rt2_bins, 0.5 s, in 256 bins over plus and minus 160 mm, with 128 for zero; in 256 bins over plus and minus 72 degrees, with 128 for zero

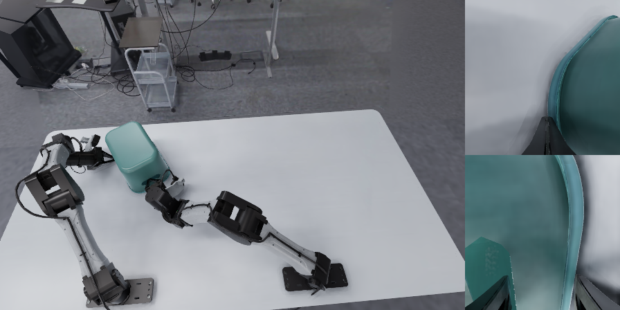R 367 246 30, 78 52 -35, -29 -20 -94, 48. L 519 441 13, 39 -63 -67, -5 -75 67, 0. Camera -93 -49 889, 56 -3 -83, -7 -100 -1

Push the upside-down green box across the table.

0 129 124 127 116 150 125 130 128 128 128 128 128 128 255
